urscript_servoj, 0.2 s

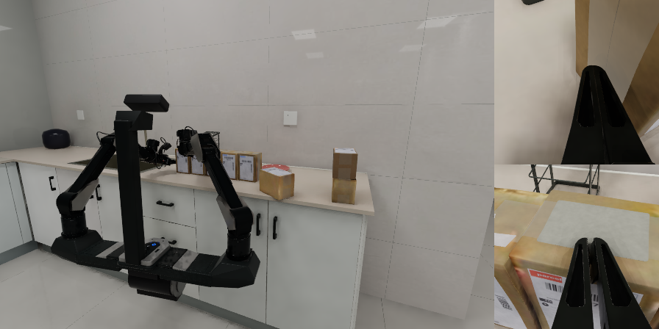R joints 46 144 -121 -13 -42 8, 531 29 149, 99 5 -13, 5 -100 -3, 0. L joints -5 135 -91 -25 -34 14, 588 185 52, 71 -64 -31, -67 -74 -1, 0. Camera -737 -523 371, 95 20 -22, 21 -98 0
servoj([0.7943, 2.5081, -2.1084, -0.2235, -0.7380, 0.1388]) # right
rq_move(255) # right
servoj([-0.0806, 2.3641, -1.5879, -0.4347, -0.5976, 0.2499]) # left
rq_move(255) # left

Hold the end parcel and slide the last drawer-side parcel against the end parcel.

servoj([0.7940, 2.5277, -2.2575, -0.0572, -0.7289, 0.1412]) # right
servoj([-0.0462, 2.3583, -1.5843, -0.4267, -0.6332, 0.2653]) # left
